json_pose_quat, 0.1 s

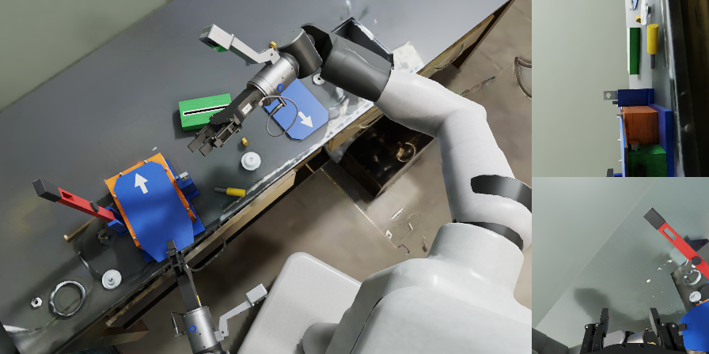R 428 -168 298, 21 98 0, 62 -13 -77, 49. L 434 -3 65, 78 -62 0, 0 1 -100, 29. Camera 193 22 965, 16 -28 -95, -87 -49 0
{"right": {"position": [0.428, -0.168, 0.298], "rotation": [0.637, -0.687, -0.167, -0.309], "gripper": 0.049}, "left": {"position": [0.434, -0.003, 0.065], "rotation": [0.308, -0.307, 0.639, -0.635], "gripper": 0.029}}

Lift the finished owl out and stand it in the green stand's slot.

{"right": {"rotation": [0.637, -0.686, -0.167, -0.309], "gripper": 0.050}, "left": {"gripper": 0.000}}
